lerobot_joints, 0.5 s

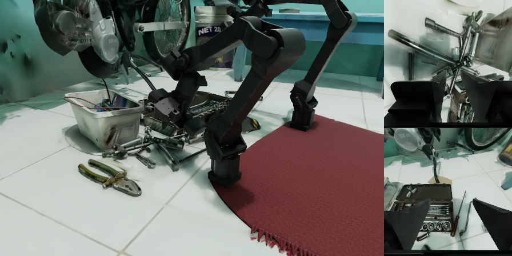R joints 1 71 74 -45 -1 1, 354 -217 289, 75 3 -66, 3 -100 -1, 86. L joints -10 58 31 -40 -10 -105, 223 222 73, 42 11 -90, 90 10 43, 28. Camera -348 712 409, 64 -66 -40, -72 -70 0
{"right_j1.pos": 1.4, "right_j2.pos": 70.6, "right_j3.pos": 73.9, "right_j4.pos": -44.5, "right_j5.pos": -0.7, "right_j6.pos": 0.7, "right_grip.pos": 100, "left_j1.pos": -10.0, "left_j2.pos": 58.1, "left_j3.pos": 31.2, "left_j4.pos": -39.5, "left_j5.pos": -10.4, "left_j6.pos": -104.8, "left_grip.pos": 32}

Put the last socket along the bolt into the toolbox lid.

{"right_j1.pos": 1.4, "right_j2.pos": 70.6, "right_j3.pos": 73.9, "right_j4.pos": -44.5, "right_j5.pos": -0.7, "right_j6.pos": 0.7, "right_grip.pos": 100, "left_j1.pos": -5.2, "left_j2.pos": 59.5, "left_j3.pos": 30.4, "left_j4.pos": -36.6, "left_j5.pos": -8.6, "left_j6.pos": -100.5, "left_grip.pos": 33}
